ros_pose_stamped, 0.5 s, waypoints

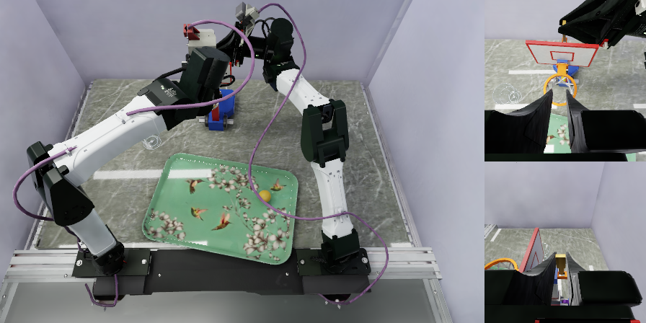R 514 34 324, 4 99 13, 100 -5 4, 14. L 380 42 335, 94 2 -35, 2 -100 0, 19. Camera -197 -38 878, 53 -2 -85, -1 -100 1
right_pose: {position: {x: 0.5138, y: 0.0342, z: 0.3241}, orientation: {x: -0.467, y: -0.464, z: -0.554, w: 0.509}}
right_gripper: {position: 0.0138}
left_pose: {position: {x: 0.3796, y: 0.0421, z: 0.3355}, orientation: {x: -0.822, y: -0.011, z: -0.570, w: 0.006}}
left_gripper: {position: 0.0188}

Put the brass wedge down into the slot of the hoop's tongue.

right_pose: {position: {x: 0.5169, y: 0.0329, z: 0.3152}, orientation: {x: -0.470, y: -0.462, z: -0.554, w: 0.509}}
right_gripper: {position: 0.0000}
left_gripper: {position: 0.0194}
